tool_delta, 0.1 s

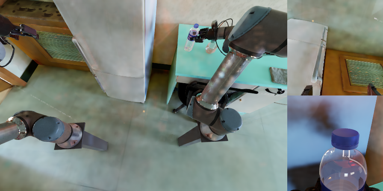R 366 706 842, -77 47 43, 49 0 87, 59. L -542 435 514, -2 87 49, -100 -1 -2, 87. Camera 866, -1 90 44, 100 1 0

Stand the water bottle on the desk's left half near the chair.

R480500511500500500460 L500500500500500500501
